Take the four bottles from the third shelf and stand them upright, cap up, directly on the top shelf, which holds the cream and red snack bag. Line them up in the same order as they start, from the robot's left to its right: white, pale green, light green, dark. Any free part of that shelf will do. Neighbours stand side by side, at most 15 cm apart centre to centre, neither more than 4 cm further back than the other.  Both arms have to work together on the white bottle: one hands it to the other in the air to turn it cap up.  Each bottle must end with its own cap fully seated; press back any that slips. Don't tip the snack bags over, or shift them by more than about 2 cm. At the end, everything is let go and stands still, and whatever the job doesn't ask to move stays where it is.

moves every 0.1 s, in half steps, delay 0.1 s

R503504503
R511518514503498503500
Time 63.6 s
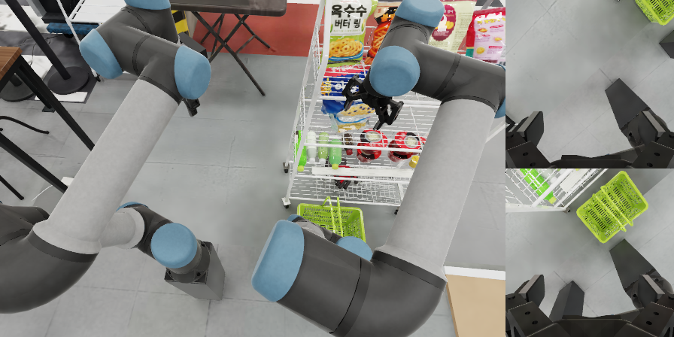C560 R574643372498600500570501429085 L455641383502600501568499427085

R527540529505494505500
R546570547509492510500
R568600562511488514500
R589630574516484517500
R608656577521480518500
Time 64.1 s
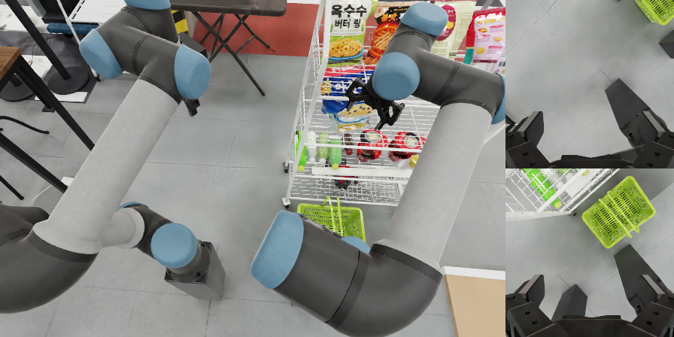C560 R579650377494600503573506431085 L455641383502600501568499427085

R624678574527478518500
R636696563532476515500
R643710549538474514500
R612666529531480509500
R610670515536480506500
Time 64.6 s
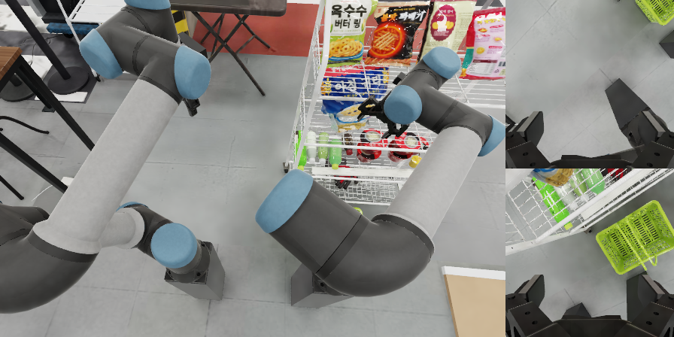C560 R598676388485598516579522442085 L455641383502600501568499427085

R609674499539480501500
R612686486545478498500
R608692471550476493500
R597688457552476486500
R580674446553478479500
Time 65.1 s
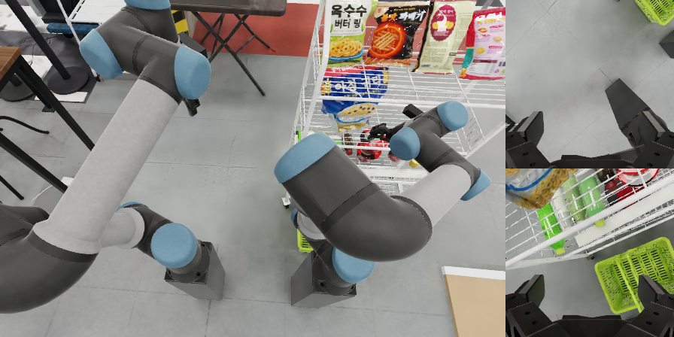C560 R615702389482592535584533458085 L455641383502600501568499427085

R562654438551480474500
R543632437548482470500
R527610438546484467500
R513588443539486466500
R503570452535490467500
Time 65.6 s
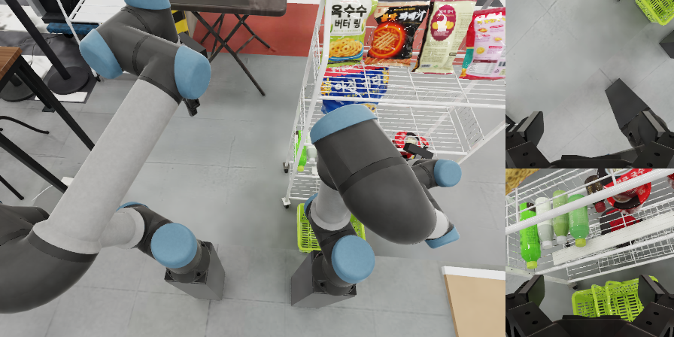C560 R625724381489582556592530475085 L455641383502600501568499427085

R497552460528492471500
R493536469523494474500
R493524479516496482500
R493514487509498488500
R494510493505498495500
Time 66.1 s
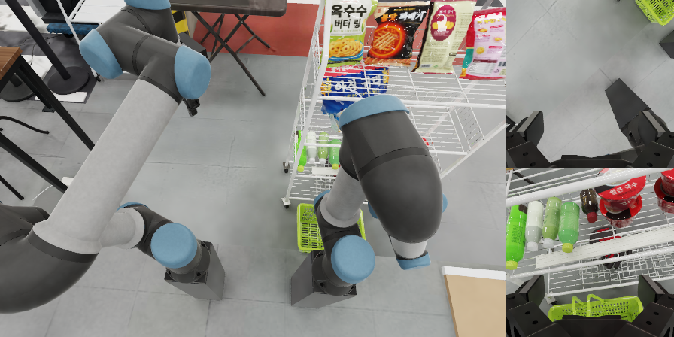C560 R626732375498573568597518483085 L455641383502600501568499427085

R495506495
R495504497
R496504499
R496504499
R496502499
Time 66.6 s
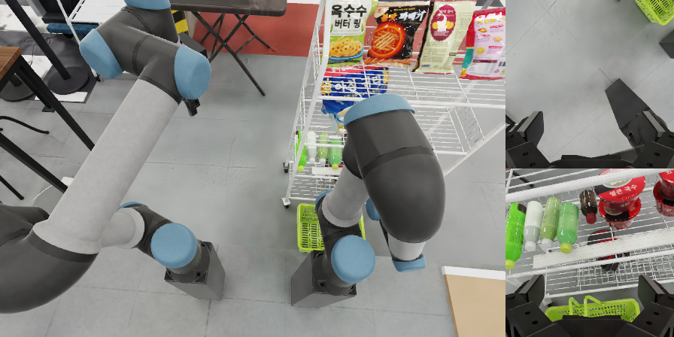C560 R625732374499573568597517484085 L455641383502600501568499427085

R496502499
R496502499
R496502499
R496502499
R496502501
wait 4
R500502502
R505502503
R512504507500500498500
R520506514
R530508522501500494500
R538512530500500492500
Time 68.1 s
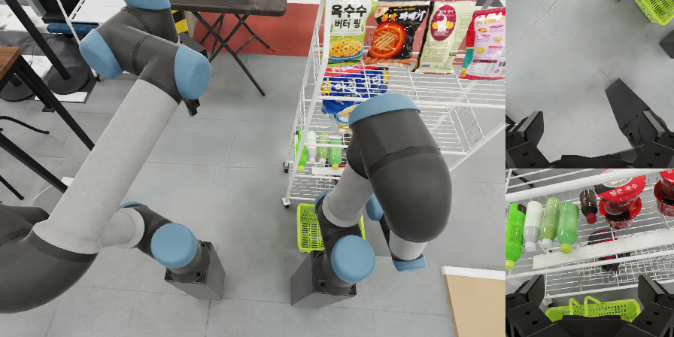C560 R626733375499573568597517484085 L455641383502600501568499427085

R544518539502500491500
R548524548502500489500
R550532556504500489500
R550540564504500489500
R545548572506500488500
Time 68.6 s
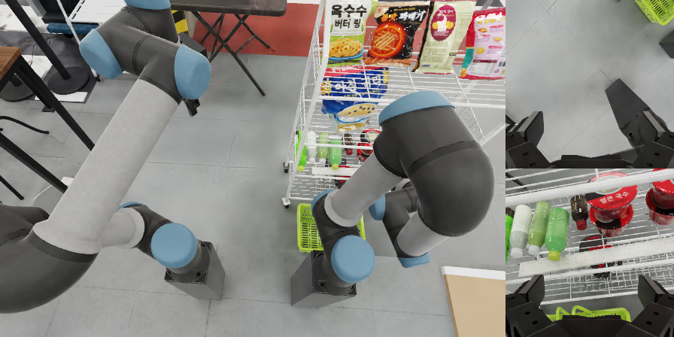C560 R632736381502572569598512484085 L455641383502600501568499427085

R539558579506500488500
R530566585507498486500
R519574588509498488500
R505582591511498487500
R490590591513498487500
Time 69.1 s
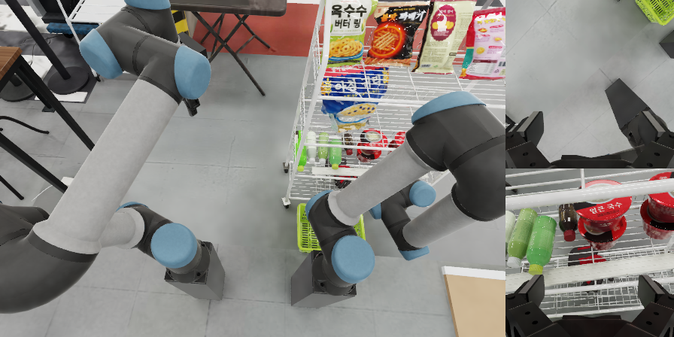C560 R637744393506570572599507485085 L455641383502600501568499427085

R473596588514498489500
R458600584516498488500
R442602575516498490500
R427600566519498492500
R415598557519498492500
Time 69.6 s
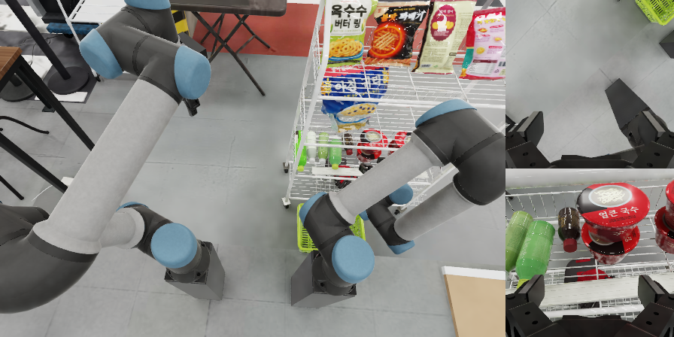C560 R633758406509564577599502486085 L455641383502600501568499427085

R404596547519498493500
R398590536519496495500
R395584525518496496500
R395576516518496496500
R399568507516496496500
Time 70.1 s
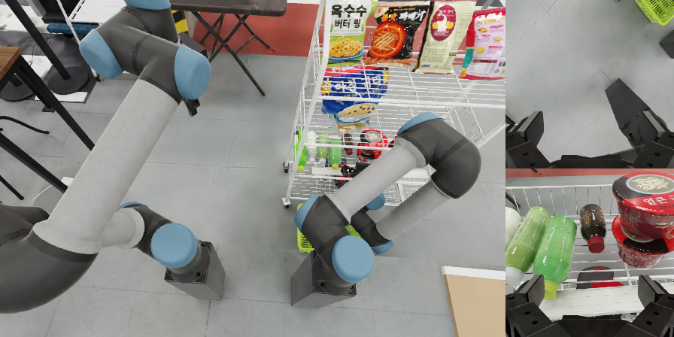C560 R619772413510555583599500488085 L455641383502600501568499427085

R408558501514498499500
R419548496512498499500
R435538495510498500500
R454528494508498500500
R470518497
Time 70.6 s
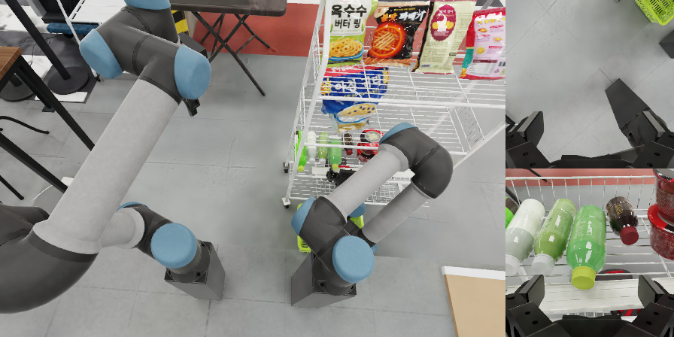C560 R605781413509549587599500489085 L455641383502600501568499427085

R483510498
R492506500
R496504501
hold
hold
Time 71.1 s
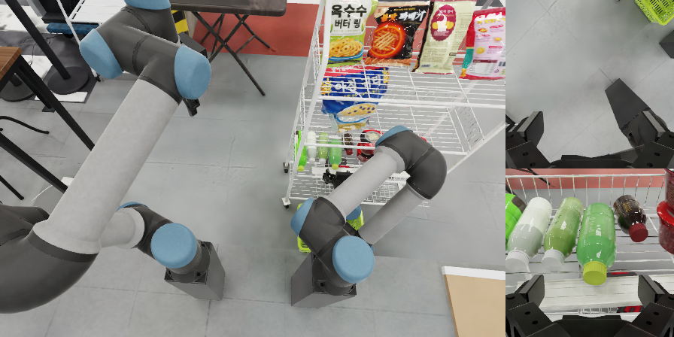C560 R603782413509548587599500490085 L455641383502600501568499427085

hold
hold
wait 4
R502508508502502500460
R504516518504504499460
R506522525506506499460
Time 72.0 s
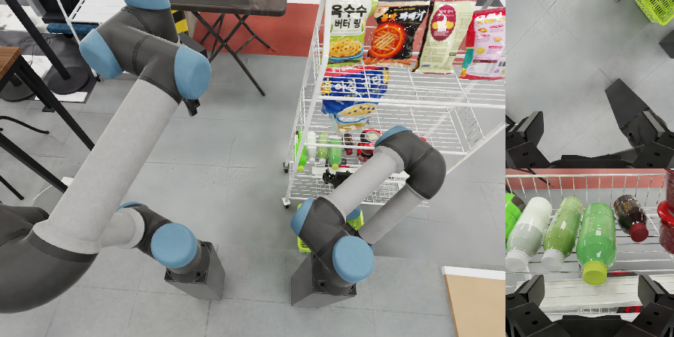C560 R603783413509547588599500490085 L455641383502600501568499427085

R507526531508508498490
R508530533508510498466
R508530535510510498481
R508530535510510498495
R506532536508506498495
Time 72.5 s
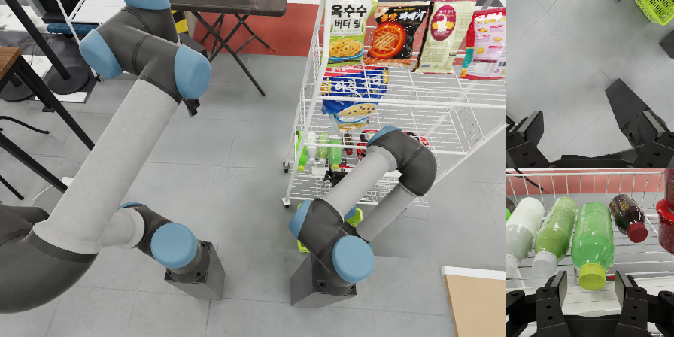C560 R604787417513544589599500486043 L455641383502600501568499427085

R506532536504504499500
R505528530
R504524524
R502518518
R501512512
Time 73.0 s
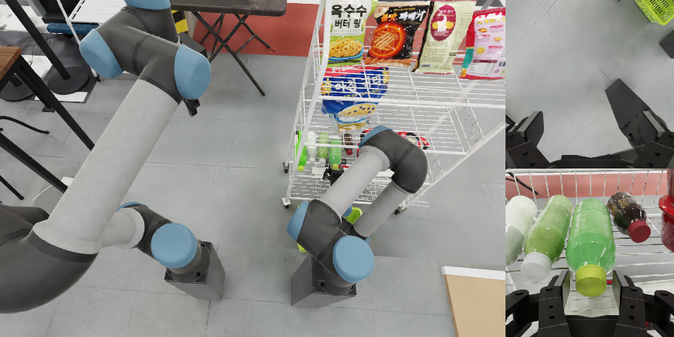C560 R605791422515542590599499483040 L455641383502600501568499427085

R502508508
R501506504500500502460
R500504502500500502460
R500502502500500502460
hold
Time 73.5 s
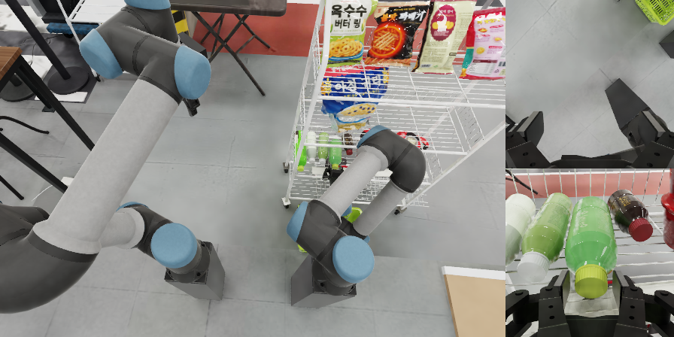C560 R605792423515542590599500483030 L455641383502600501568499427085

R500502500500500500470
R500502500500500500471
R501490496500500500471
R502480489502498500490
R503468485
R504458483504496499490
R506452482
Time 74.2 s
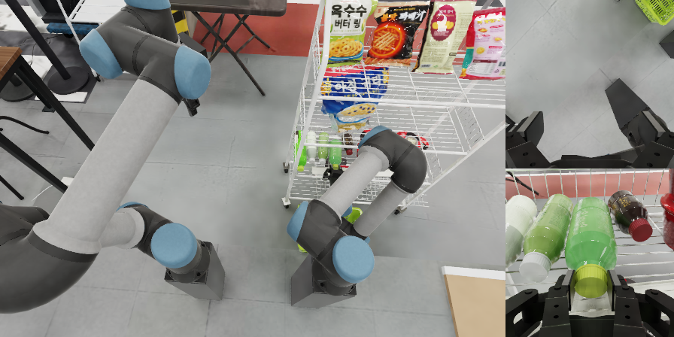C560 R605791422515542590599500484029 L455641383502600501568499427085

R508448482504496499490
R508448482504496499490
R508448480501492498490
R507450476500488498490
R506450474498484499490
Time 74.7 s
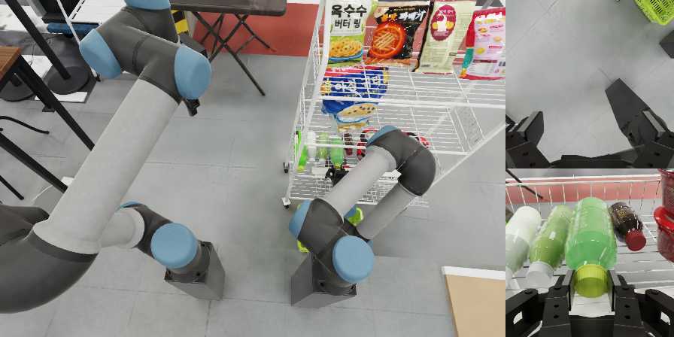C560 R606784419512541591599501487029 L455641383502600501568499427085

R504452472496482499490
R504452472496480499490
R504452472496480499490
R504452472495480497490
R503452470493480497490
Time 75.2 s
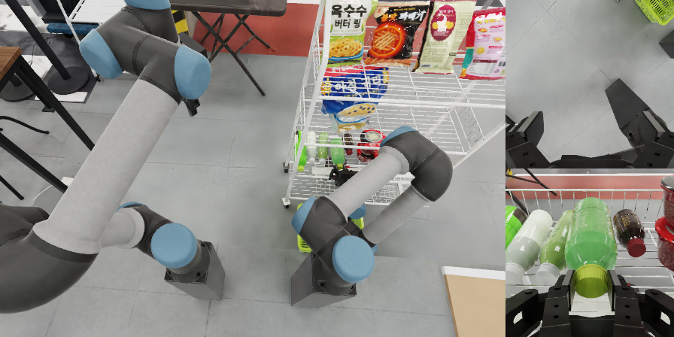C560 R606779415504543590600500495029 L455641383502600501568499427085

R503452470493480497490
R503452470493478497490
R503452470494478499490
R503452470494480499490
R503454470493480497490
